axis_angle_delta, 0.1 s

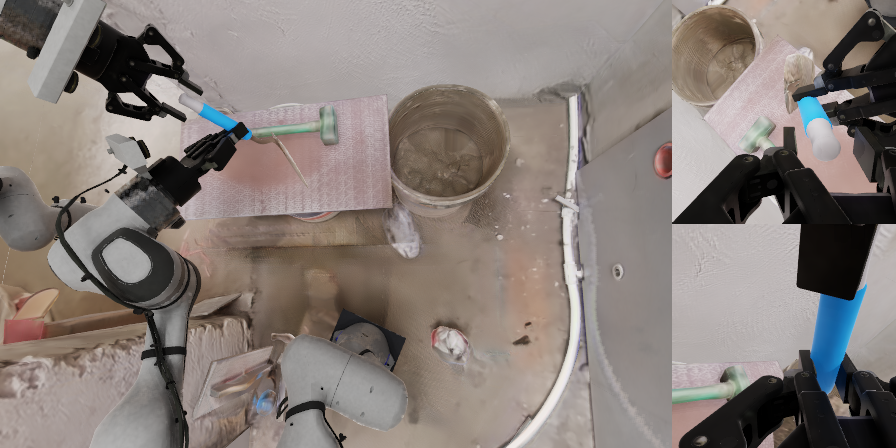R 354 -145 621, 92 -24 -33, -4 -85 52, 21. L 351 -96 698, 3 -52 -86, -90 36 -25, 48. Camera 225 -518 1149, 7 25 -97, 39 -90 -20

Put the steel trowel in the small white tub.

right rotation: 0.33 -0.41 0.85 0.1; gripper: 0.0
left position: 0.0 -0.6 -0.6; rotation: -0.34 -0.30 0.89 0.8; gripper: 4.4
